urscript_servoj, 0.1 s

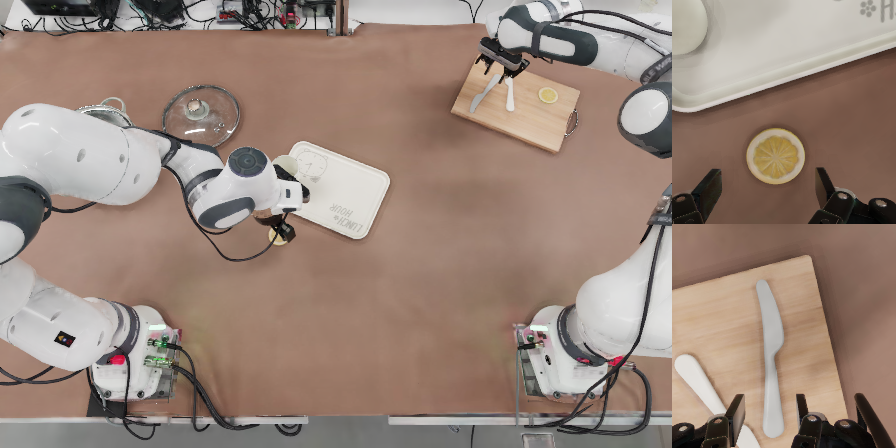R joints -13 52 27 -72 -25 120 -122, 746 -451 76, 0 0 -100, 64 77 0, 44. L joints -26 11 -24 -148 11 158 -18, 268 185 49, 0 0 -100, -66 -75 0, 74. Camera -87 11 1048, 35 1 -94, 0 -100 -1
servoj([-0.2246, 0.9157, 0.4666, -1.2631, -0.4349, 2.0905, -2.1299]) # right
rq_move(123) # right
servoj([-0.4558, 0.1851, -0.4229, -2.5877, 0.1850, 2.7499, -0.3169]) # left
rq_move(31) # left

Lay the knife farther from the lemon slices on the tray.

servoj([-0.2277, 0.9252, 0.4658, -1.2636, -0.4392, 2.0990, -2.1299]) # right
servoj([-0.4659, 0.2105, -0.4099, -2.5809, 0.2125, 2.7658, -0.3393]) # left
rq_move(33) # left
